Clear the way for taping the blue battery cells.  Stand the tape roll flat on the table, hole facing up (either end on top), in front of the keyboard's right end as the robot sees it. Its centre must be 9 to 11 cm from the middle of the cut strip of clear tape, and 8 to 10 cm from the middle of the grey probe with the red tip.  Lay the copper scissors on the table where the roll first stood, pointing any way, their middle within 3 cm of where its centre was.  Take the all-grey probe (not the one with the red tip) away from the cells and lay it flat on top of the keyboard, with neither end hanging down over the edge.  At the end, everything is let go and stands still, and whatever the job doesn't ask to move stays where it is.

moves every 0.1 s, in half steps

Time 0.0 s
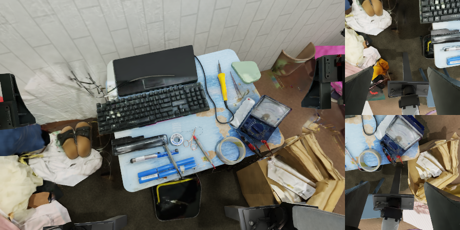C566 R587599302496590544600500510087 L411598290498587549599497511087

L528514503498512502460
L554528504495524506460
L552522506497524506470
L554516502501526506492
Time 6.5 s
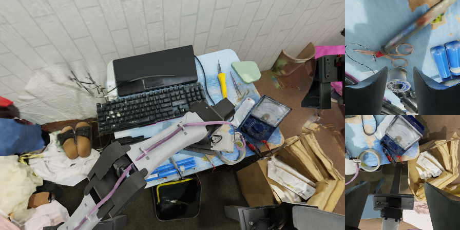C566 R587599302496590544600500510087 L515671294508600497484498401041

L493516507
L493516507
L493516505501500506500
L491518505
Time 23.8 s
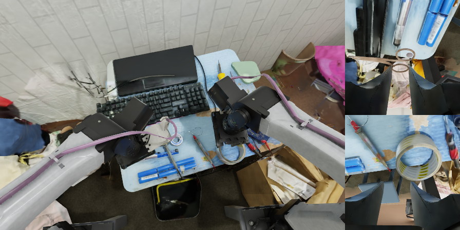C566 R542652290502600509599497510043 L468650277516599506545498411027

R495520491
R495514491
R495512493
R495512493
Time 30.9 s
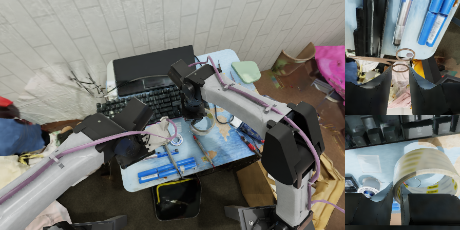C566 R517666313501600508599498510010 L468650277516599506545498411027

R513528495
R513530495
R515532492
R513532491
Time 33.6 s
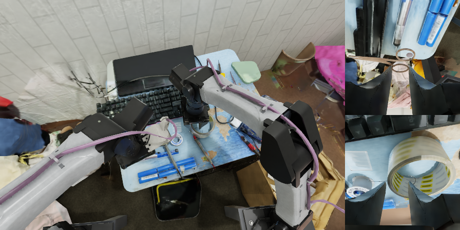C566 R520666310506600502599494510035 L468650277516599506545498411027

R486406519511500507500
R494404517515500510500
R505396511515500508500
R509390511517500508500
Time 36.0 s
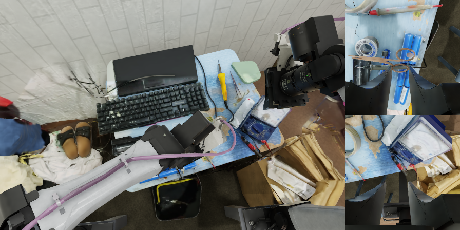C566 R571623311503595531600494506035 L511653280537591518543500410027

R557460480509492507500 L599504515509498487490
R538464484509492507500 L574504508507498491490
R528464485509490507500 L572508508505498492490
R526464487509490507500 L579508511505498490490
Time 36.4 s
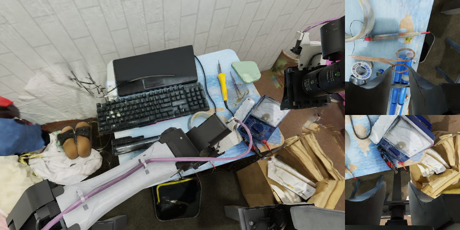C566 R582620309504594533600494506035 L524654282545587521543500410027

R533460490509492507500 L597510515507500489490
R521460492511492507500 L574510508505500492490
R502462496513490508500 L570522508
R488468499511490507500 L575530510
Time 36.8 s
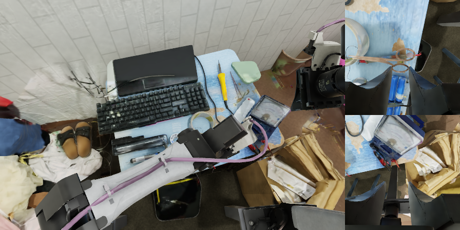C566 R587618308503594533600495507035 L536656283549585522542499409027

R484470498511492507500 L585540509500498502490
R486470498509494507500 L566536505
R486472498509496507500 L548538503497498508490
R488476499510498505500 L538538506497498510490
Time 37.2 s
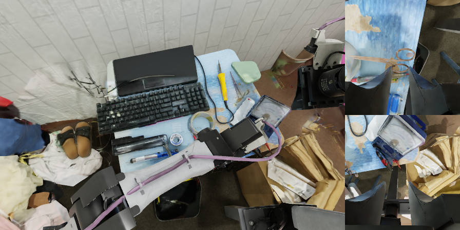C566 R586617308501594535600496509035 L544661283547586520542498409027

R492484499506498503500 L540540506497498510490
R494494499 L530538501499500510490
L522536498499500508490
L518530500499500508490
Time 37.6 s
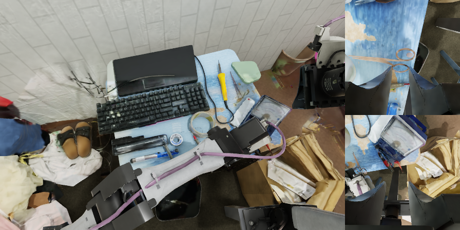C566 R585614308499593538600497509035 L548666284543588518542498409027

L514528502499498508490
L512526499499500506490
L510526499499500506490
L508526499499500508490
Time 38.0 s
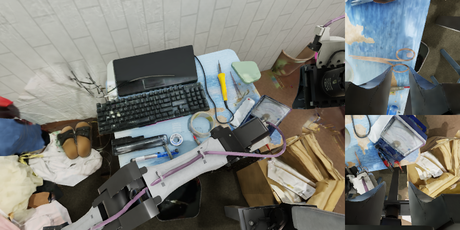C566 R585614308499593538600497509035 L549668284541590517543497410027

L510530499499500508490
L508532499499500508490
L508526499
L508518497
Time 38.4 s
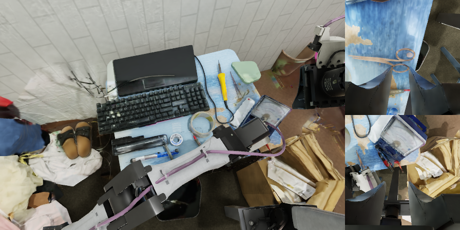C566 R585614308499593538600497509035 L549671284538591515543497410027

L510514499
L508512499
L508514497
L506516497
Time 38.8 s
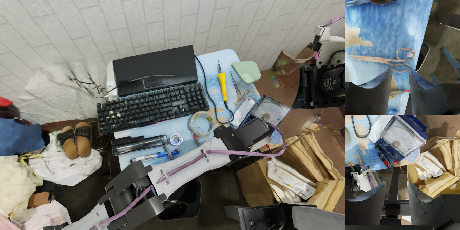C566 R585614308499593538600497509035 L549671285538591516543498410027

L504514496
L504508498
hold
hold
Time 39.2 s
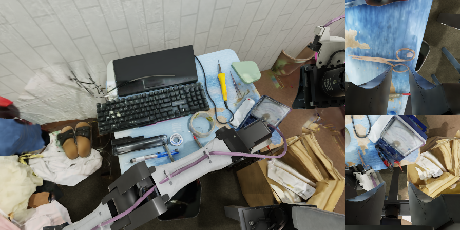C566 R585614308499593538600497509035 L550672284537591516543498409027

hold
hold
R511476495 L498502500500500500514
R523448492 L498502500500500500511
R532420502 L498502500500500500509
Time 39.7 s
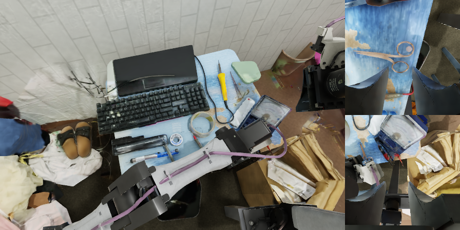C566 R587610304500594534600497509035 L550672284537591516543499410038

R539410510510500501500
R529438511508500501500
R516468516508498501500 L498492500502500496500
R507490513 L498482500503500494500
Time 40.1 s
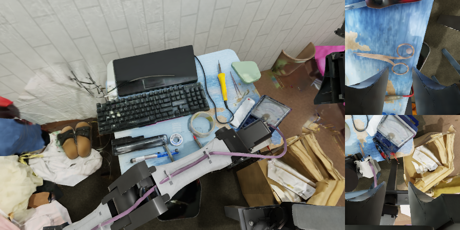C566 R590602304500593536600496509035 L551672285538591517543499410038

R505494511 L494458497505500490500
R505494509 L494436497508500485500
R505494509 L486414498508488481500
R505494507 L482394500507476477500
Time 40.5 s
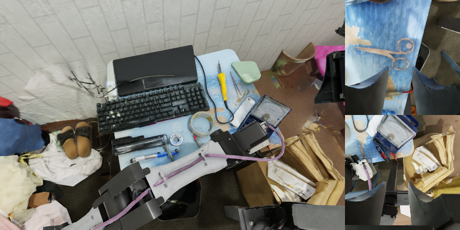C566 R591601305500593536600497509035 L549671284541589519543499410038

R501496506 L477388504503464476500
R502498504 L475392505501454476500
L463410506496450479500
L453424507494446483500
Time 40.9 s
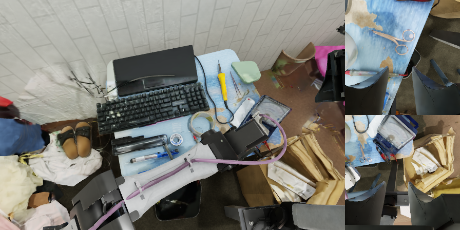C566 R591601306499593537600497509035 L545657283545585528561494421038

L443438510489446487500
L437446509487446489500
L428460510485446494500
L426468512484444498500
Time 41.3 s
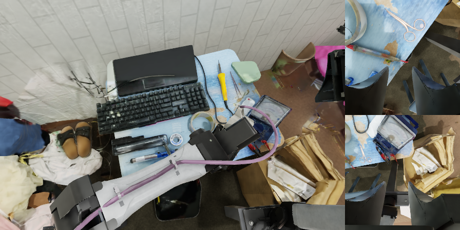C566 R591601306499593537600497509035 L537653282538587532579488439038

L428472512484446500500
L428474510484446500500
L428472512484446500500
L430472510486446500500
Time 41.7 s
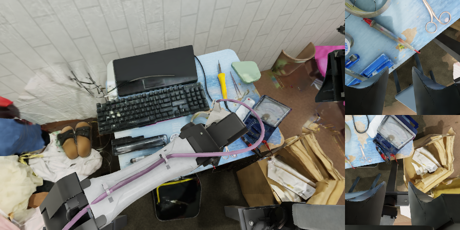C566 R591601306499593537600497509035 L527654283525592530592487463038

L432472511488446501500
L431474508488446501500
L431476508488446501500
L429476508488446503500
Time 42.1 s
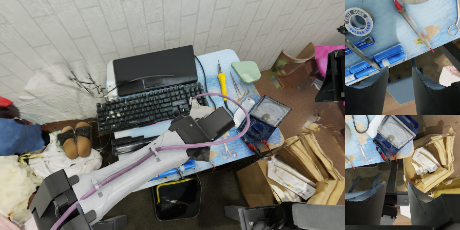C566 R591601306499593537600497509035 L516654283513596526599490488038

L431480508488446503500
L433486507490446503500
L451484507494462499500
L455488505496464502500
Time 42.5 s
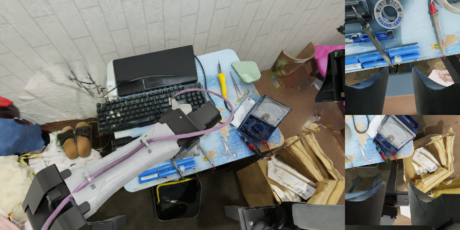C566 R591601306499593537600497509035 L508655283504598521599494512038

L458490501496466502500
L456492501494466503500
L465488504498474502500
L471488505498478500500
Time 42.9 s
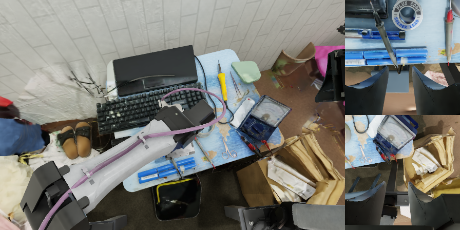C566 R591601306499593537600497509035 L504656283498598518597497524038

L472492503498480500500
L470496503498480502500
L470496501496480502500
L472496499496482502500
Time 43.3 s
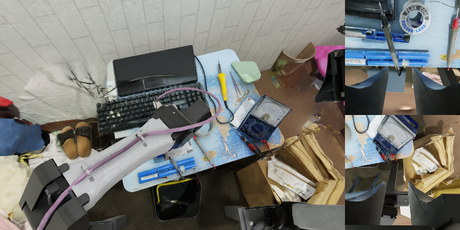C566 R591601306499593537600497509035 L502658284496599516594499533038

L470500499496482502500
L474498499496484502500
L478494500498488500500
L484490500500492500500
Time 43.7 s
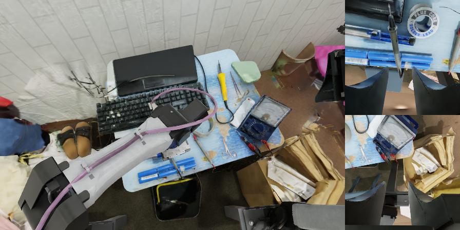C566 R591601306499593537600497509035 L500659284494599514593500538038

L484490498
L486490500
L486490500
L488488501
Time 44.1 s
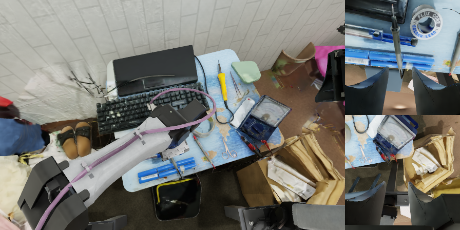C566 R591601306499593537600497509035 L499659284493599513592501539038

L492488501
L496488502
L498494500
hold
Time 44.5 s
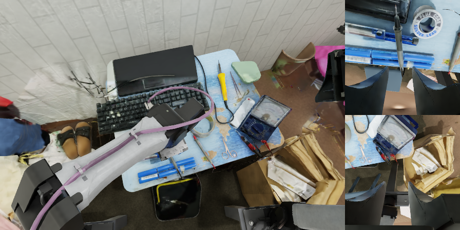C566 R591601306499593537600497509035 L499657284494599514592500540038

hold
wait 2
L498520502498496500500
L498534502496494500500
L498542502496492500500
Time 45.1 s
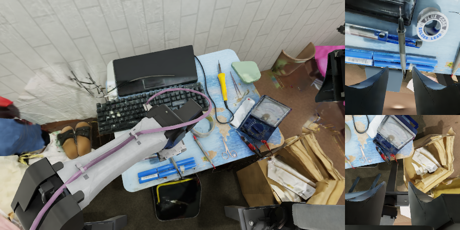C566 R591601306499593537600497509035 L497660284493599514591501542038

L502534502496494498500
L502536500496496500500
L504536498
L504536498
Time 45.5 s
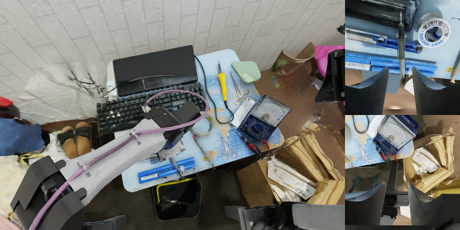C566 R591601306499593537600497509035 L497662284494599514590499544038

L504536498
L504538498494498501500
L502542496494498501500
L502544496494498501500
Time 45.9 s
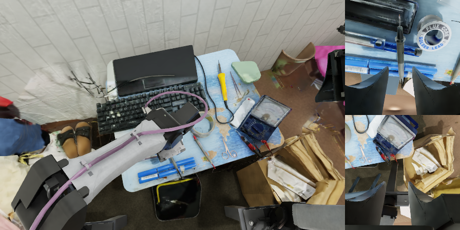C566 R591601306499593537600497509035 L497664284495599515590498544038

L501540494494500501500
L502534496494500501500
L502528496494500503500
L502526498494500503500
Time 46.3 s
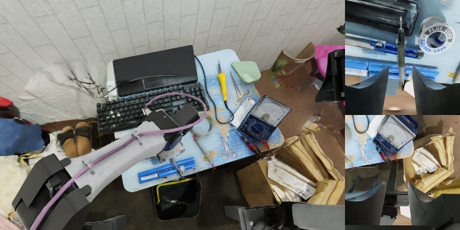C566 R591601306499593537600497509035 L497666284495599514590499544038

L504526498494500501500
L504524498
L504518498
L504508500
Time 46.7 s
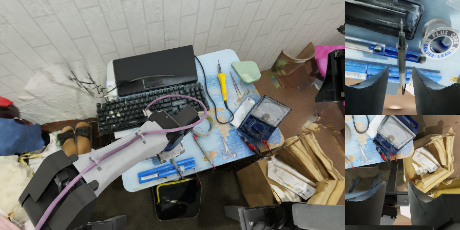C566 R591601306499593537600497509035 L497669284493599512590501544038

L504502500
hold
hold
hold
hold
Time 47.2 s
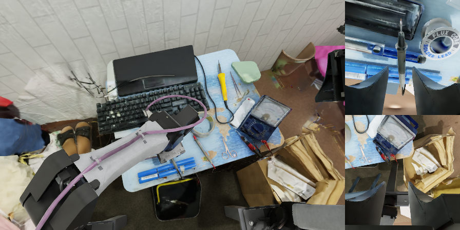C566 R591601306499593537600497509035 L497669283494599511590501544038

L502500502500500500463
L502500502500500500463
L502498502500500500484
L502498502502500500490
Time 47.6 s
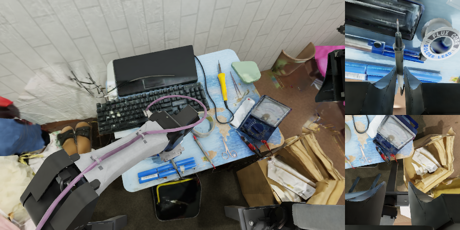C566 R591601306499593537600497509035 L497669283494599511590501544011

L502498502502500500490
L500498502500500500490
L500484502
L502470502
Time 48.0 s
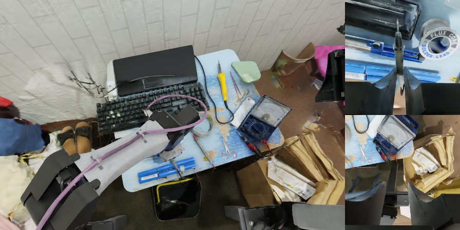C566 R591601306499593537600497509035 L498669284494599511590501544011

L502444502
L500426502
L487422525504484496490
L475420548507468495490
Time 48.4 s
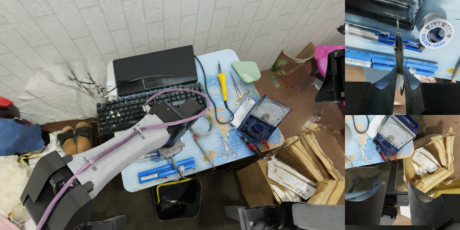C566 R591601306499593537600497509035 L496661285491599508588504547011

L460438568507456493490
L457458576507454493490
L466474555505464494490
L466488551502466496490
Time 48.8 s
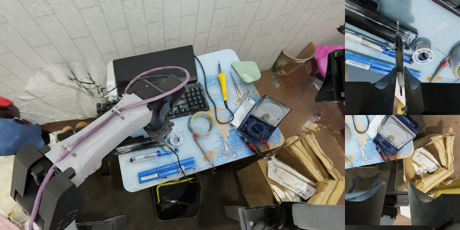C566 R591601306499593537600497509035 L489655297492599510575499566011

L462498552498464498490
L467502545498468500490
L462504550498466500490
L462502554498462498490
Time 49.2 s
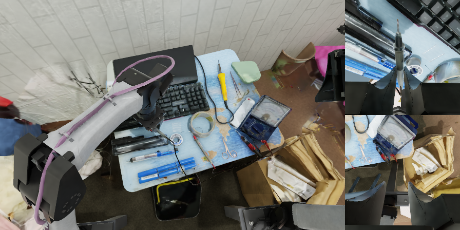C566 R591601306499593537600497509035 L483655306491599508562500579011

L469500547498468498490
L462502550498464498490
L462502554498462498490
L469500545500468498490
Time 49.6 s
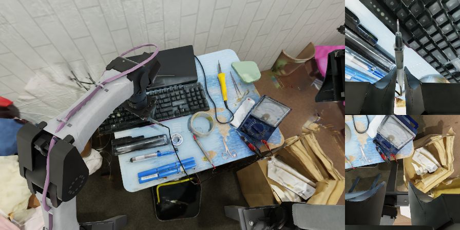C566 R591601306499593537600497509035 L476656316490599506545499589011

L467504547498468498490
L469504543498468500490
L471506543498470498490
L479506528498476498490
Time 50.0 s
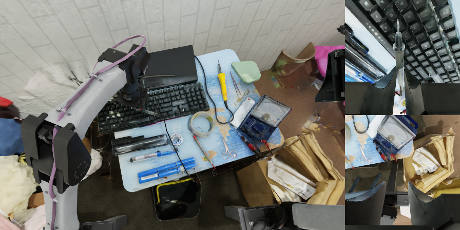C566 R591601306499593537600497509035 L471658323489599504531500595011

L484508520500482498490
L490508517498486500490
L490510515498488500490
L488512515498488500490
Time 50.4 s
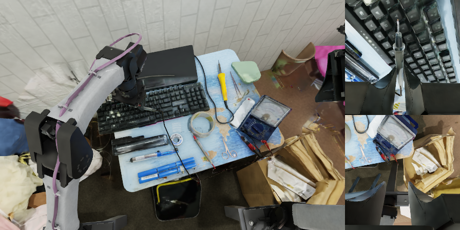C566 R591601306499593537600497509035 L469660327489599503524500597011

L489510511498490500490
L491508511500490498490
L491508509500490498490
L491508507498492498490
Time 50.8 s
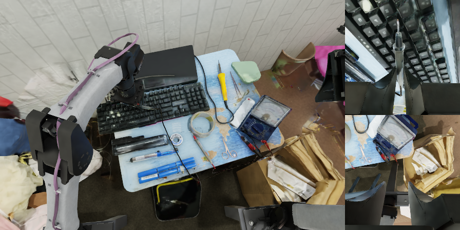C566 R591601306499593537600497509035 L467661328489599502519500598011

L493508505498494500490
L498506504
hold
hold
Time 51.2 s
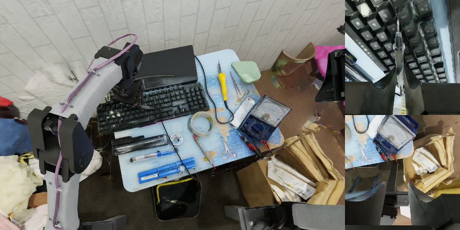C566 R591601306499593537600497509035 L466662329489599501517501598011

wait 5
L500506500
L500514500
L500520498
L499524494
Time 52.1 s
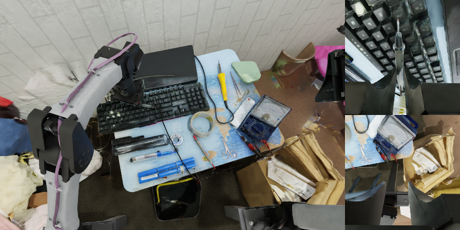C566 R591601306499593537600497509035 L467662331490599504517498599011

L497530490
L496534485494500501490
L496530485494500501490
L496524483494500501490
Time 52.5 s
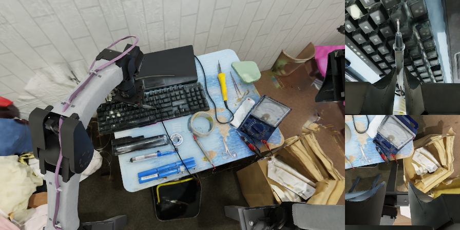C566 R591601306499593537600497509035 L467665331490599504517498599011

L496518485494500501490
L496516485494500501490
L495514487
L495514487
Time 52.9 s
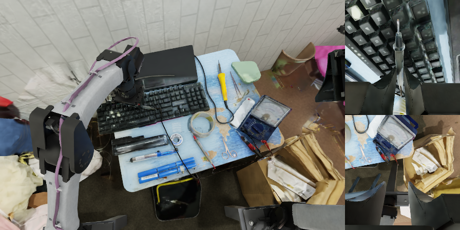C566 R591601306499593537600497509035 L467665330490599503517499599011

L497512490
L499508494
L498504496
hold
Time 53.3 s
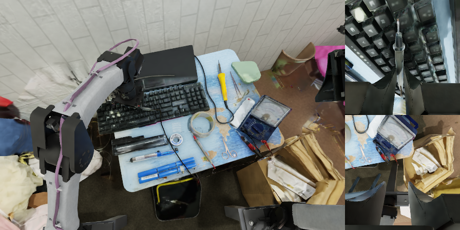C566 R591601306499593537600497509035 L466667329489599501517501599011

hold
hold
L500502500500500500522
L500502500500500500522
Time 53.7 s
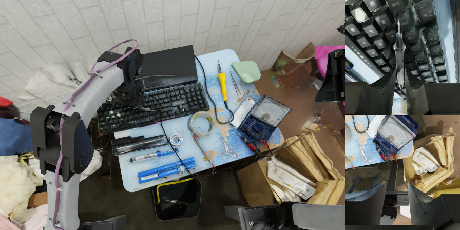C566 R591601306499593537600497509035 L466667328489599500517502599022

L500500500500500500518
L501502510
L503502512
L501502510
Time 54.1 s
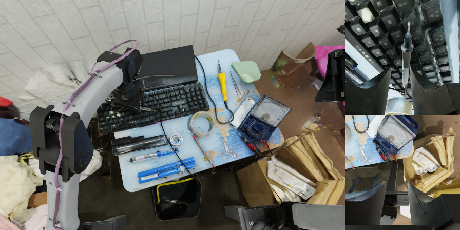C566 R591601306499593537600497509035 L466667327490599498517503598031

L501490512
L501482510
L503462512
L502442514506498501500
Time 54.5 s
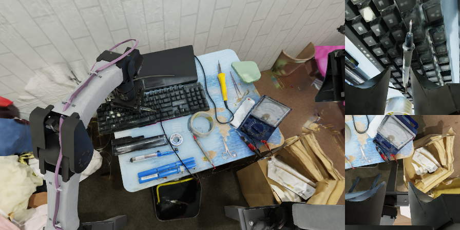C566 R591601306499593537600497509035 L466665327489599498517504598032

L502414514508498499500
L500400514510500499500
L487402492510500499500
L475406473510500499500
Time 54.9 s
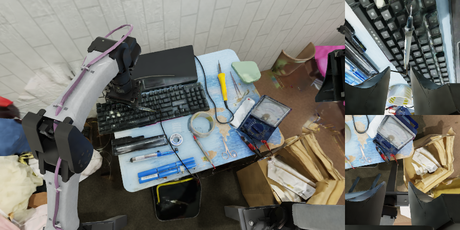C566 R591601306499593537600497509035 L465654326489599497516504599032

L465414454508500501500
L463408450510502499500
L477426469512504499500
L488450485510504499500
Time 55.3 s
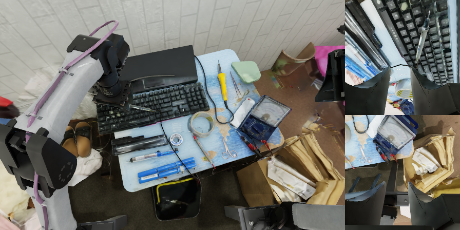C566 R591601306499593537600497509035 L460645320490599498515503599032

L495470493508504501500
L496474496506504501500
L498470498508504501500
L498468500508504499500
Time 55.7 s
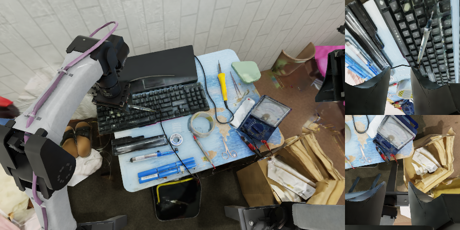C566 R591601306499593537600497509035 L460645319490599498515504599032

L498470502508504499500
L498476502508502501500
L498486502
L500496502
